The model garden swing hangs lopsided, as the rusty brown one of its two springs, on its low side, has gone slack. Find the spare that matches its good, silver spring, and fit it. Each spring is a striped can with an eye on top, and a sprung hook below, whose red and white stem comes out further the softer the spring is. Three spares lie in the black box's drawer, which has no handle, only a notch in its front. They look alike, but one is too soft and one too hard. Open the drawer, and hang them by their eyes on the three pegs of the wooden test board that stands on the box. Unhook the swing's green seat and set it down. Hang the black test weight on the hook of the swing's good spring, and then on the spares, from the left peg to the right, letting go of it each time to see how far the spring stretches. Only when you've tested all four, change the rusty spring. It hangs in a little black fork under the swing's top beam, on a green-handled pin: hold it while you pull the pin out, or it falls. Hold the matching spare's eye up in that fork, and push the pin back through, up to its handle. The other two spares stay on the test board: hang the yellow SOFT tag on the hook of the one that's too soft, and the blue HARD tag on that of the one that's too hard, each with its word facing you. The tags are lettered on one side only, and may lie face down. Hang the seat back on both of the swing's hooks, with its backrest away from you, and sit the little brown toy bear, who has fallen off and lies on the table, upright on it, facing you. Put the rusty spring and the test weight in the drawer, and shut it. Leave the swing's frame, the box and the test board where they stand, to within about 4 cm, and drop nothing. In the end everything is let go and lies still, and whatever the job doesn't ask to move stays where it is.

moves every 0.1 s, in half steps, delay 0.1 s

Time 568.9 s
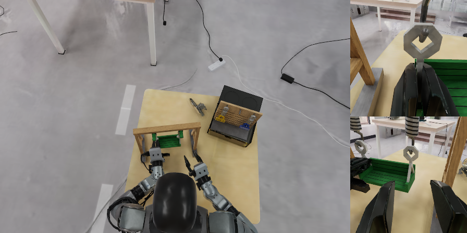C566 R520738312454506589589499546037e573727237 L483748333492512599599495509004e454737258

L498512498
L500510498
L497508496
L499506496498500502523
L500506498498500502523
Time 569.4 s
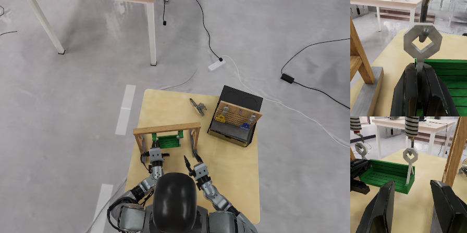C566 R520738312454506589589499546037e573727237 L483749333492512599600496508008e454737258

L500506498498500502515
L500506498
L500504498
L500506498
L500506498
L501506494
L502506487
L502504477
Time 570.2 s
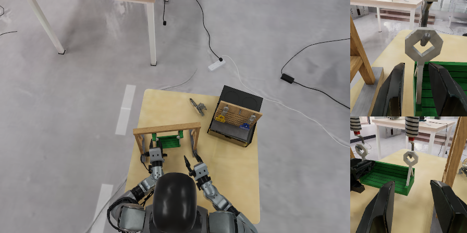C566 R520738312454506589589499546037e573727237 L483749333492511599600496508025e454737258

L505500471
L504500479
L504500479
L502502477
L503502473
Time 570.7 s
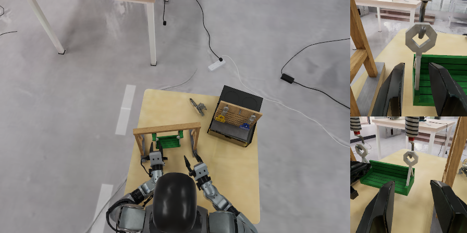C566 R520738312454506589589499546037e573727237 L483749329492511599600496509025e453737255

L504502479
L502504479
L502504479
L502504479
L503502483
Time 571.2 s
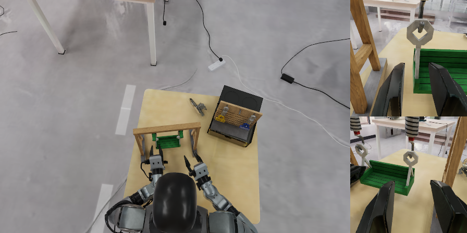C566 R520738312454506589589499546037e573727237 L484748325492511599600496509025e452737253

L503504483
L501504484
L502506487
L502506487
L502506487
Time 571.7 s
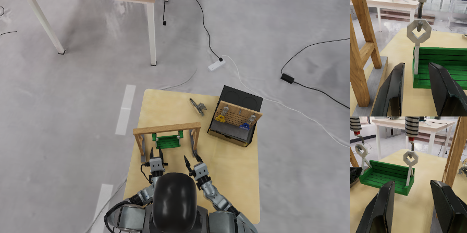C566 R520738312454506589589499546037e573727237 L484748322492511599600496508025e451737251

L503504485
L503504483
L503506483
L501506484
L502506487
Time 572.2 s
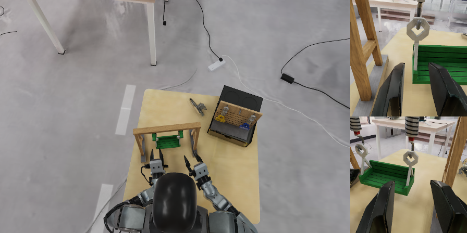C566 R520738312454506589589499546037e573727237 L484748320492511599600496509025e451737250

L502504487
L501504486
L502506487
L502506489
L501506494
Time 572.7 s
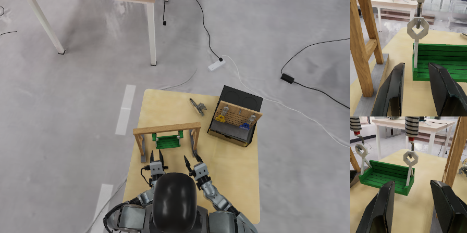C566 R520738312454506589589499546037e573727237 L484747319492511599600496508025e451737249

L501506494
L501508494
L501508494
L501508494
L501508494
L501508494
L501506496
hold
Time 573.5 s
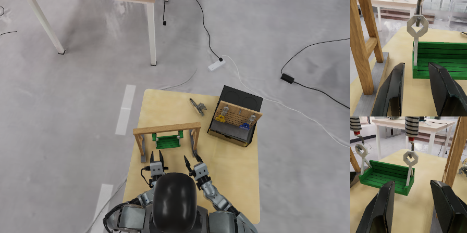C566 R520738312454506589589499546037e573726237 L484748318492511599600496508025e451737249

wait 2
R499502496500496498500 L499490496
R499504494499492496500 L497478496498502500500
R499504494499492496500 L498478498
R501504494499492496500 L496478499
R501504494501492496500 L496474499498502500500
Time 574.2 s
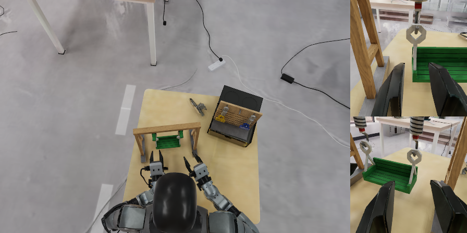C566 R519739311451508587587498550037e574726237 L484745317494511599600497507025e449736249

R500506492501490494500 L496468499
R500506492499490494500 L496468499
R500506492499488492500 L496466499500502498500
R501504494499490494500 L496472499
R500504492501490494500 L494472499498506498500
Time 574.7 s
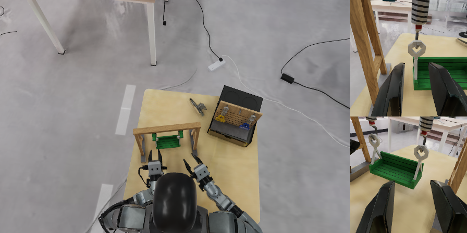C566 R519740309444510582582494557037e576723237 L483738317495511599600498505025e446734250

R500504490501488494500 L491470498498508498500
R500508490500484492500 L489468498498508498500
R500510490500484492500 L491468496498508498500
R500508490500484492500 L491470496496508499500
R500508488500482490500 L485474495496514499500
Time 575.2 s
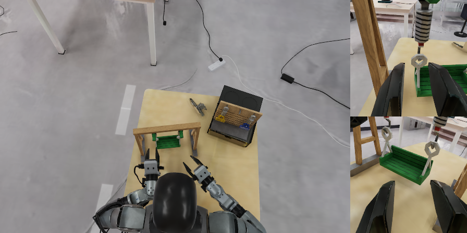C566 R518742306435514575574490566037e579721238 L481731316500512599600499500025e441729250

R499510484500478488500 L480480492496520499500
R501510482497476486500 L476480492495522497500
R502508487498484490500 L485478497499516494500e461438497
R500508490498484490507 L483480497501518494500e463428499
R499508486500480490507 L478486494499522496500
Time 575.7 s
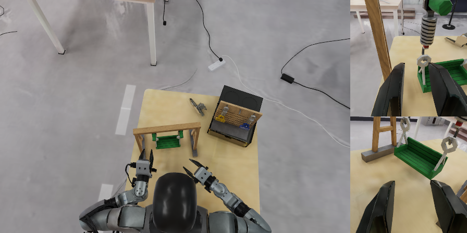C566 R518744302426520564562485577038e582717240 L477728314514516598599500486025e431716248

R501512484499476486505 L470488493497524496500
R502510487498484490500 L480480502501516494500
R502510487498484490500 L480480502503514493500
R501510486498480490500 L477484496501516496500
R501512484500476488500 L470486491502518500500
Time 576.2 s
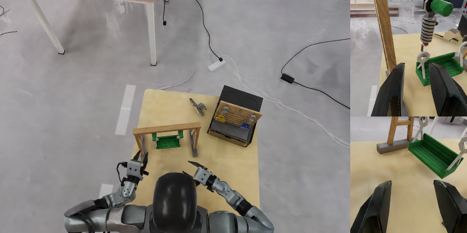C566 R517746298419527551548481586044e583715242 L472728311530520593595499470025e426698249

R502510487498482490500 L477480498506514497500
R504510489498486490500 L481482495507510495500
R504508491498488490500 L481490487505506495500
R504508491500488490500 L481500477502508498500
R504510491500488492500 L481502475502508500500
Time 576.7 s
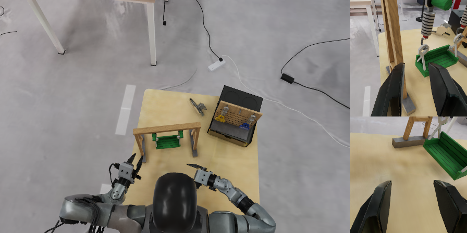C566 R517748295414532539535480592044e584713244 L468727308539521590592498460025e428685256

R505510493500488492500 L481504475502510502500
R505508493500488492500 L481506473500510502500
R503512485499478486500 L486506482500506502500
R504516477498468480500 L493504493
R507514482499476484500 L494502499
